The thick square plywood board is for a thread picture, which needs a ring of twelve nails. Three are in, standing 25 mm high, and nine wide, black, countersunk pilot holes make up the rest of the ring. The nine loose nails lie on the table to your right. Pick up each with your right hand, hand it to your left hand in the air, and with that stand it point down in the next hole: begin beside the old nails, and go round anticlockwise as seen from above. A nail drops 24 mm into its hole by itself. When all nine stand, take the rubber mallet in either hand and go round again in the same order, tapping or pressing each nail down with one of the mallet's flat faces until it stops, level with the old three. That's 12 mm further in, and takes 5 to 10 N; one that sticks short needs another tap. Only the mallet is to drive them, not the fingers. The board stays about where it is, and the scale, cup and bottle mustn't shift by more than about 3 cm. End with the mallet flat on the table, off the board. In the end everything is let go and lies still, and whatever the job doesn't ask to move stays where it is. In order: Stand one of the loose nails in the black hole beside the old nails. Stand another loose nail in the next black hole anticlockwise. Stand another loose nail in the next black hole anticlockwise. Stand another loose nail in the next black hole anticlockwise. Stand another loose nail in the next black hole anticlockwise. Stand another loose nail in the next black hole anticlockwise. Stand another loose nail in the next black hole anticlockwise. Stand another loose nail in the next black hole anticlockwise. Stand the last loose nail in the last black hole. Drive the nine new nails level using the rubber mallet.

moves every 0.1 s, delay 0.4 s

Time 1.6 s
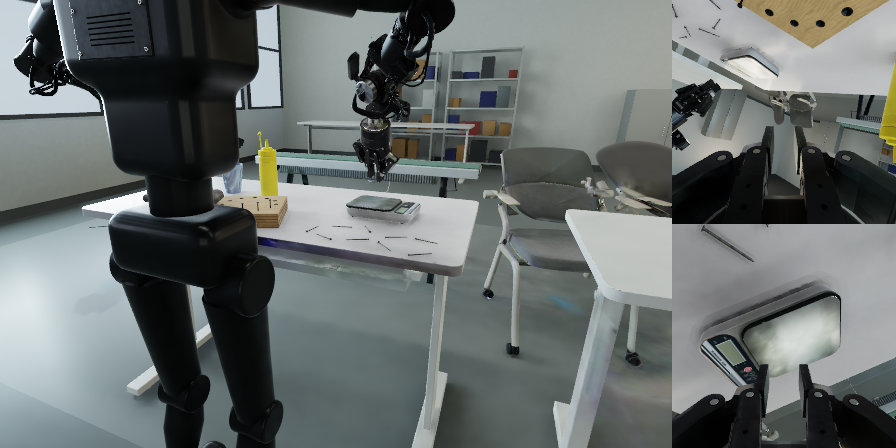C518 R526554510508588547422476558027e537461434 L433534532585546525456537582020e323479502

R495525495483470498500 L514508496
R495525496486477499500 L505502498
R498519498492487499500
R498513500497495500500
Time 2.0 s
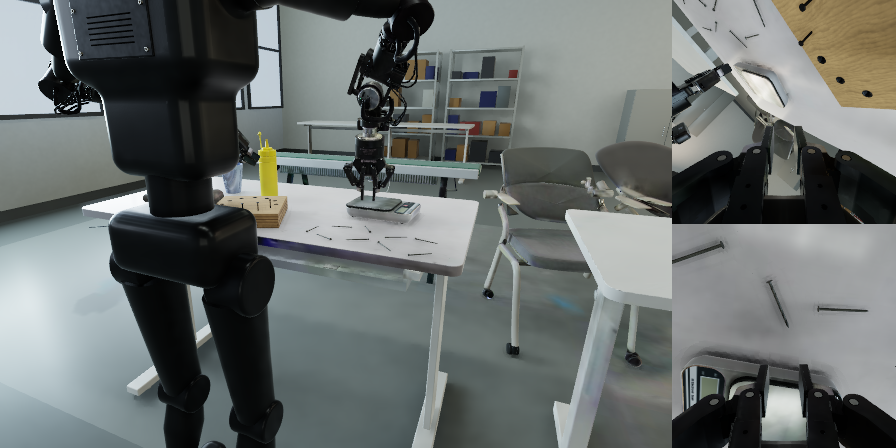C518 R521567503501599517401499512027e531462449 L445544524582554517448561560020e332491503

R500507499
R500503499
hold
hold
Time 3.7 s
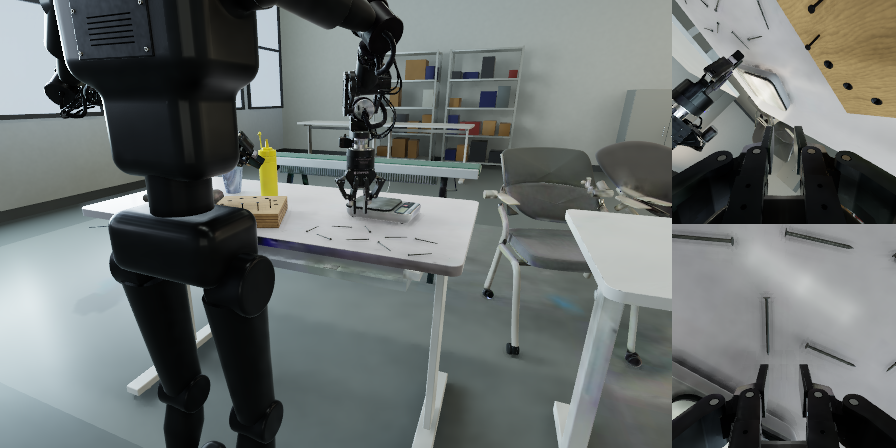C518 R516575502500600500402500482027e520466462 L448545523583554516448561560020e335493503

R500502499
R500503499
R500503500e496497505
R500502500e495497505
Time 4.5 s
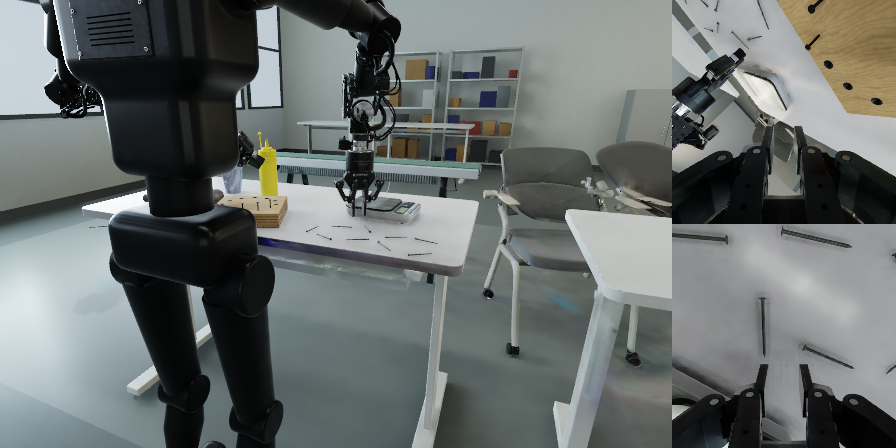C518 R515577502500600499402499482027e519466464 L448545523583554516448561560020e335493503

R500502500
R500503500
hold
hold
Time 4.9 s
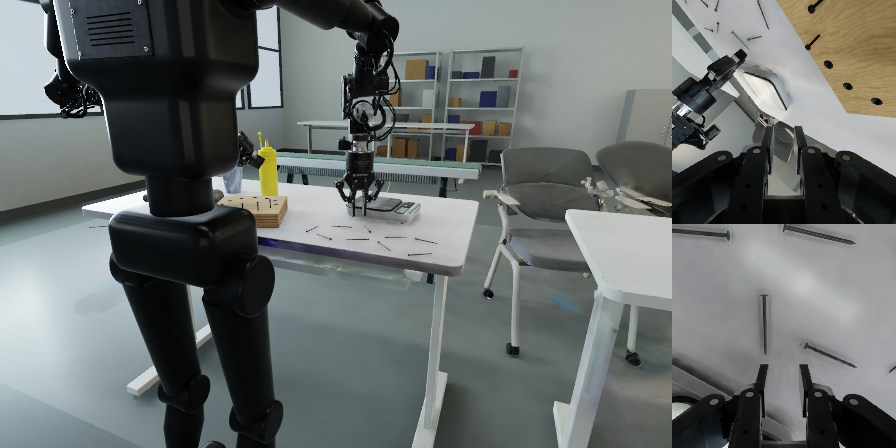C518 R515577503500600500402500482027e518466464 L448545523583554516448561560020e335493503

hold
hold
hold
R500501500
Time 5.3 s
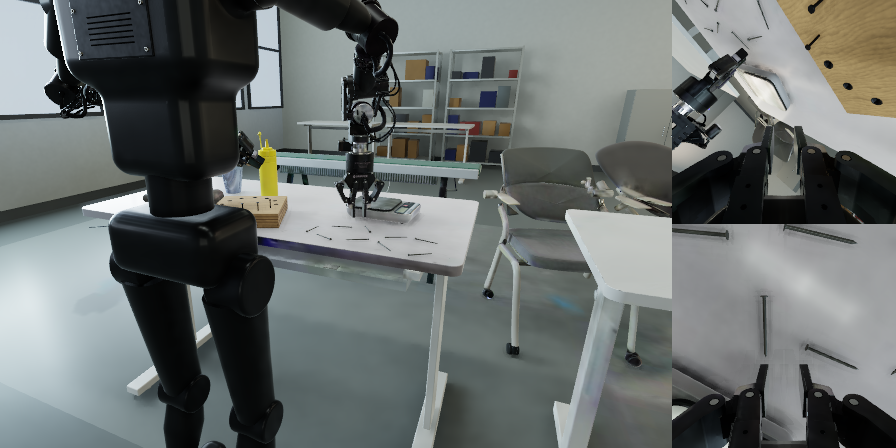C518 R515578503500600500402500482027e517467464 L448545523583554516448561560020e335493503

R500502500
R500503500
R500502500
R500502500
R500502500
R500503500
R500502500
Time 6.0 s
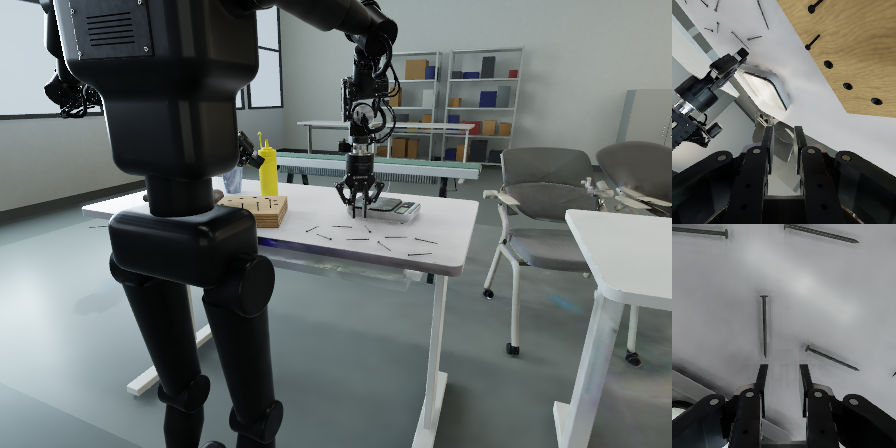C518 R515579503500600500402500482027e517467464 L448545523583554516448561560020e335493503

R500502500
R500502500
R500502500
R500502500
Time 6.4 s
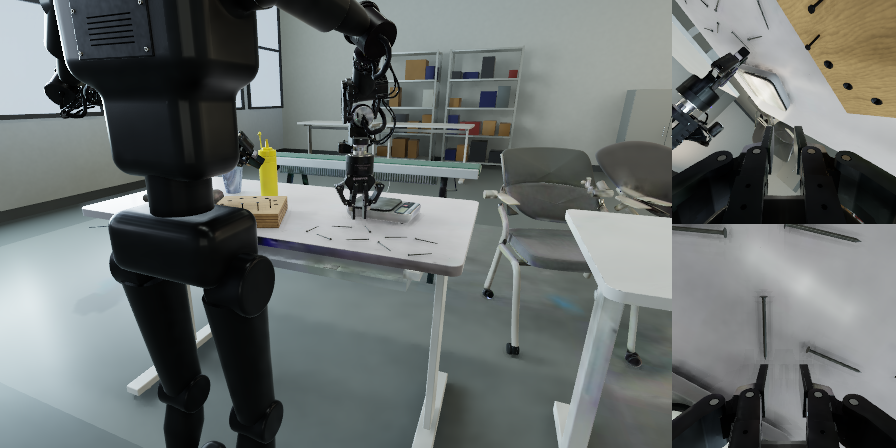C518 R515579503500600500402500482027e517468465 L448545523583554516448561560020e335493503

hold
Re498497503
Re498496503
R500498501
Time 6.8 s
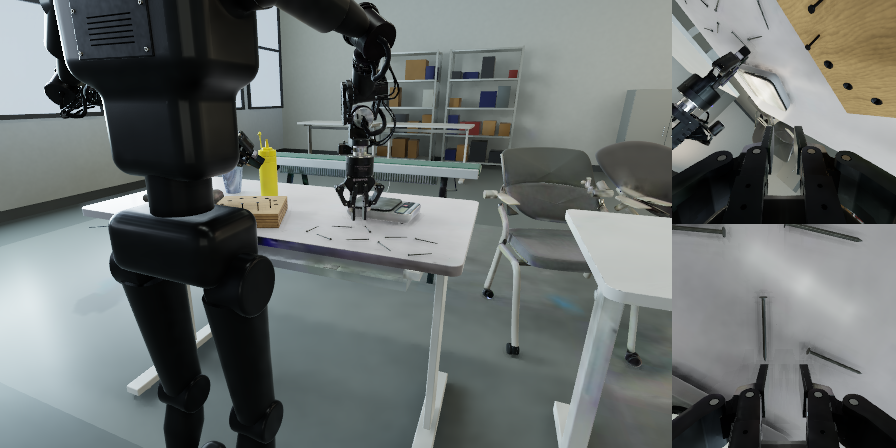C518 R515580503500600500402500482027e516469465 L448545523583554516448561560020e335493503

hold
hold
hold
R501501500
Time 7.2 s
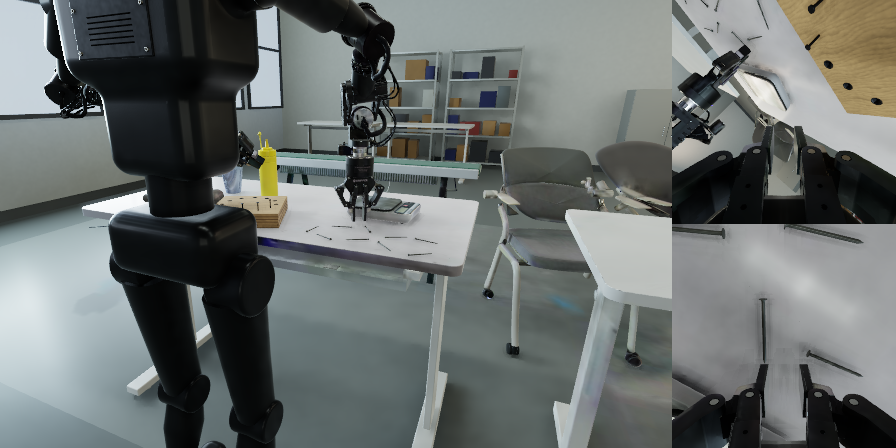C518 R515581502500600500402500482027e516468465 L448545523583554516448561560020e335493503

R500502500
R500503500
R499503499
R500503499
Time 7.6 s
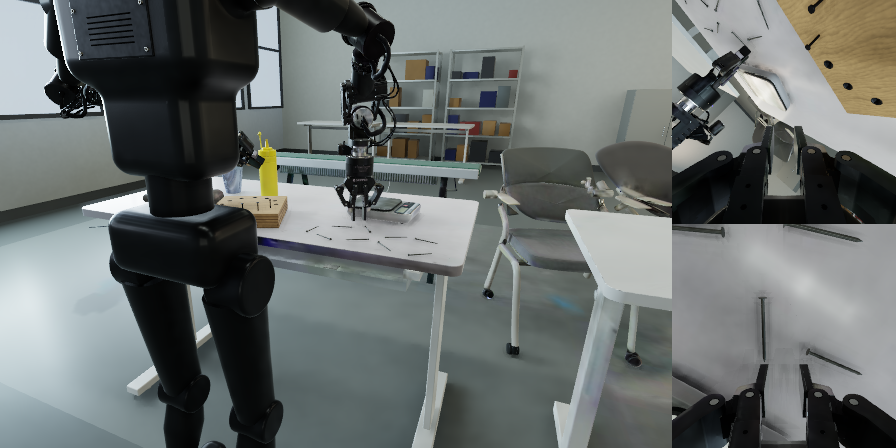C518 R515580503500600500402500482027e516468465 L448545523583554516448561560020e335493503

R500503499
R500503499
R499503499
R499503499
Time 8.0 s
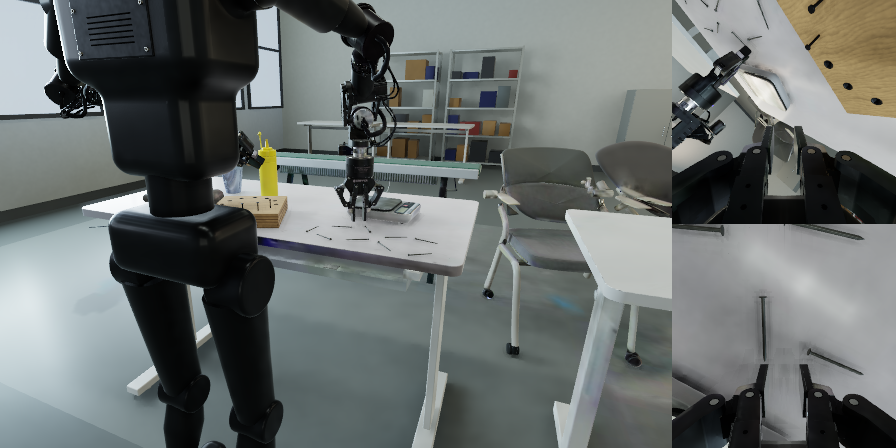C518 R515581503500600500402500482027e515469465 L448545523583554516448561560020e335493503

R499504499
R500504499
R500503499
R500502499
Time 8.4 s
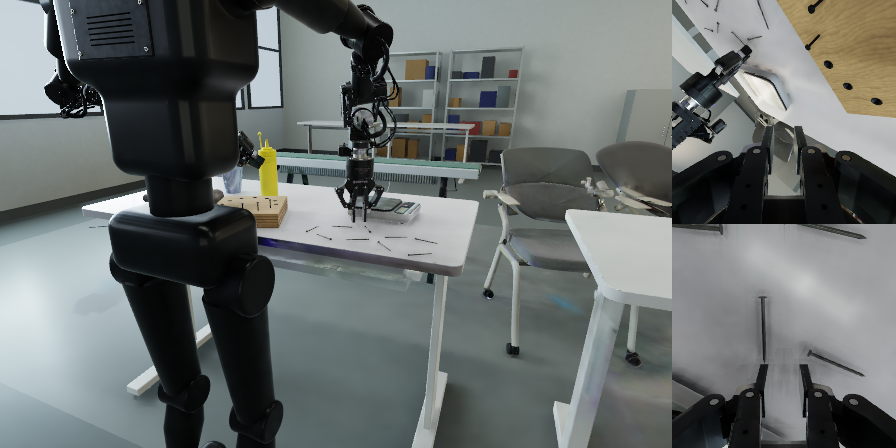C518 R515582503500600500402500482027e515469465 L448545523583554516448561560020e335493503

hold
hold
hold
hold
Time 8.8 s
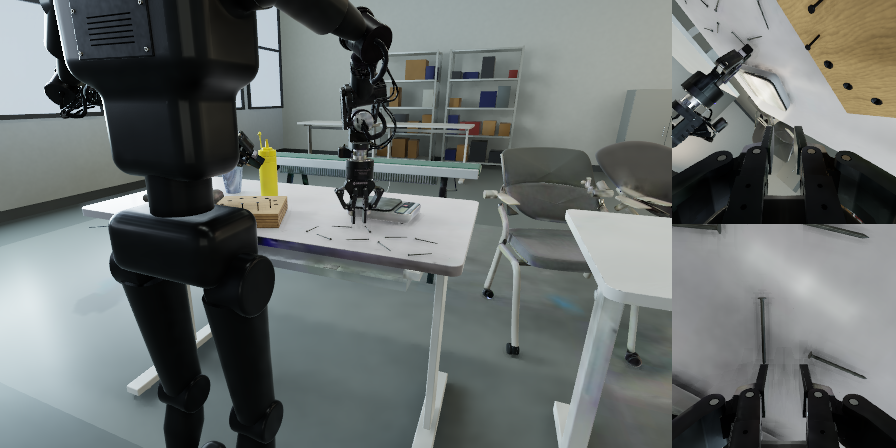C518 R515582503500600500402500482027e515470466 L448545523583554516448561560020e335493503

hold
R500501500
R500502500
R500502500
R500502500
R500502500
R500503500
R500503500
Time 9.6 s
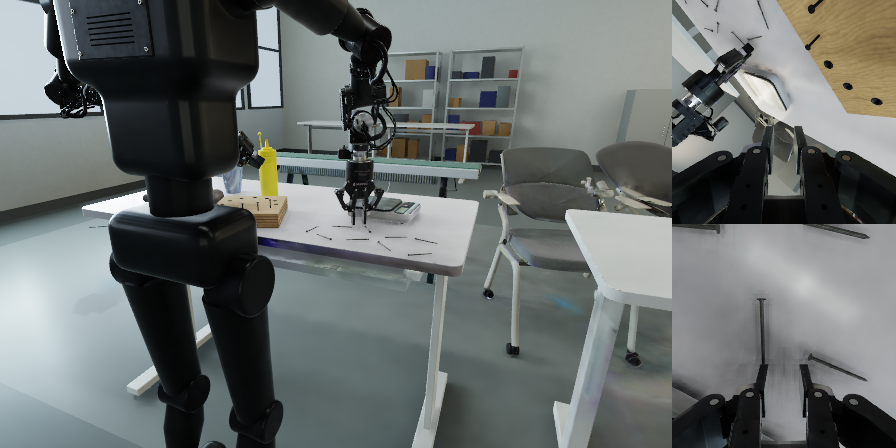C518 R515583503500600500402500482027e514471466 L448545523583554516448561560020e335493503

R500502500
R500500500
hold
hold
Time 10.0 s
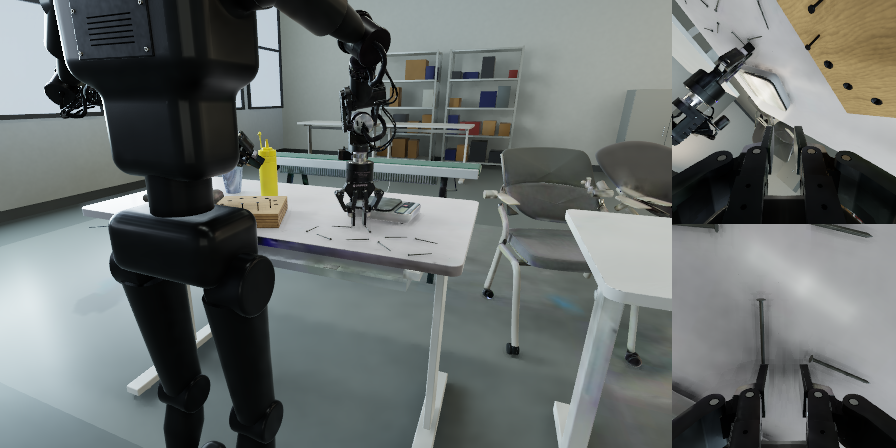C518 R515584503500600500402500482027e514472466 L448545523583554516448561560020e335493503

hold
R500500500500500500473
R500500500500500500473
R500500500500500500486
hold
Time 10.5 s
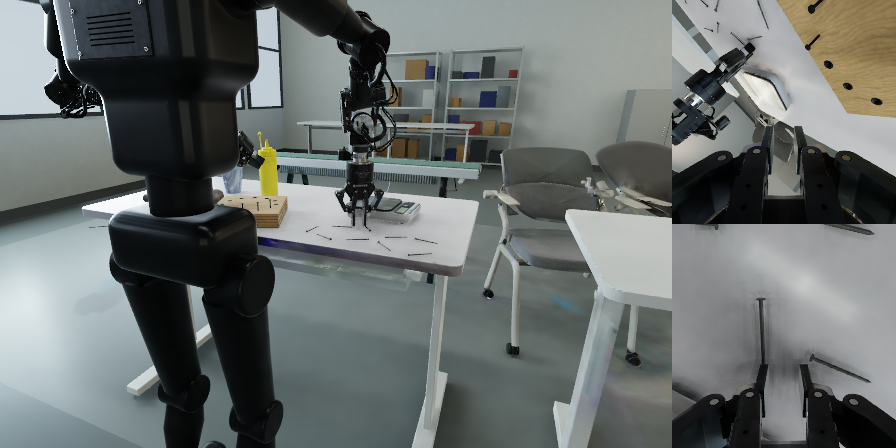C518 R515584503500600500402500482027e514472466 L448545523583554516448561560020e335493503

hold
hold
hold
hold
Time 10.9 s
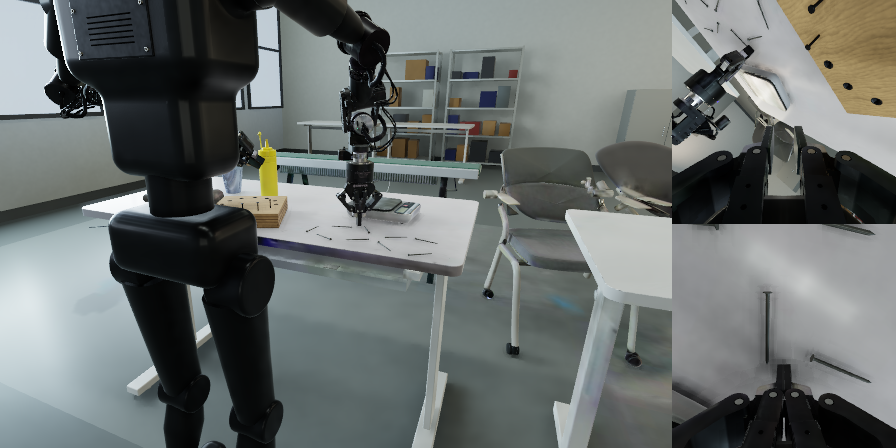C518 R516584503500600500402500482000e514472466 L448545523583554516448561560020e335493503

R500499500
hold
R499489500500504501500
R498480500501509502500
R495472501502521506500
R492468500501532509500
R490472499500539511500
R486477498499543513500
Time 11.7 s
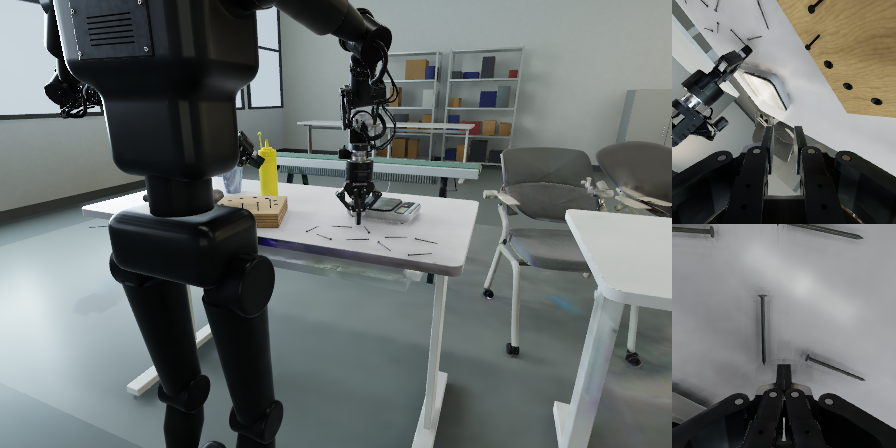C518 R515582502499600500401499486000e516470465 L448545523583554516448561560020e335493503

R484483496497544514500
R482487495495543514500
R480491494492543515500
R478494494491542516500
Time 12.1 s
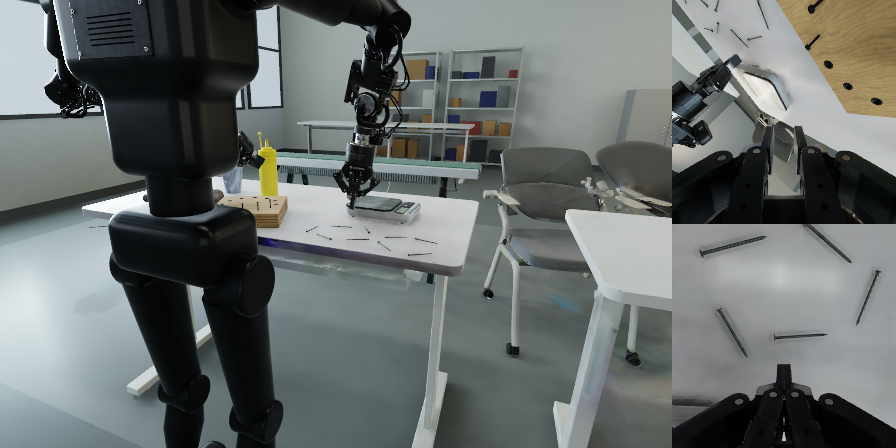C518 R510571502485599504407485535000e524463459 L448545523583554516448561560020e335493503

R477500493489541517500e505502492
R476503492487541518500e503504495
R480507493485537516500
R479510493485535517500
